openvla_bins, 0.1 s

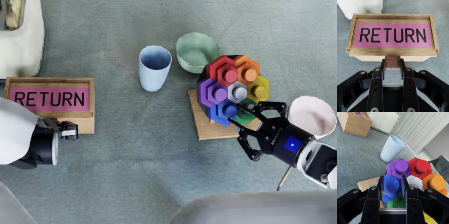R 150 6 902, -71 -45 54, 50 -86 -5, 33. L -249 26 851, -15 -14 98, 99 -1 15, 30. Camera 845, 13 -54 -83

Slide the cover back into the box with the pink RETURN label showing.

128 128 128 128 128 128 93 128 126 129 128 128 128 73
